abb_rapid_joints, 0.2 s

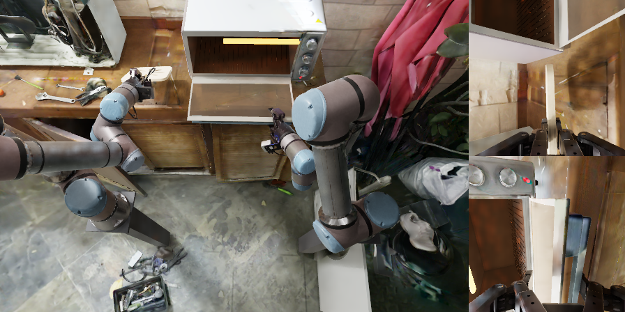R joints 117 -50 146 -253 -93 -79, 403 -138 87, 84 36 -41, -43 -1 -90, 64. L joints 43 -96 150 -185 -53 -123, 490 382 188, 80 3 -59, -59 -1 -81, 12. Camera -221 -18 1122, 39 2 -92, 4 -100 0
T_ROB_R: MoveAbsJ [116.9,-49.6,146.5,-252.6,-93.3,-78.7], vmax, fine, tool0;
T_ROB_R: g_MoveTo 63.8;
T_ROB_L: MoveAbsJ [43.3,-96.5,149.8,-185.3,-53.3,-123.0], vmax, fine, tool0;
T_ROB_L: g_MoveTo 12.2;

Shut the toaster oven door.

T_ROB_R: MoveAbsJ [116.2,-55.1,146.8,-247.6,-92.8,-79.0], vmax, fine, tool0;
T_ROB_R: g_MoveTo 63.2;
T_ROB_L: MoveAbsJ [45.8,-88.9,148.8,-195.3,-54.1,-119.8], vmax, fine, tool0;
T_ROB_L: g_MoveTo 0.3;
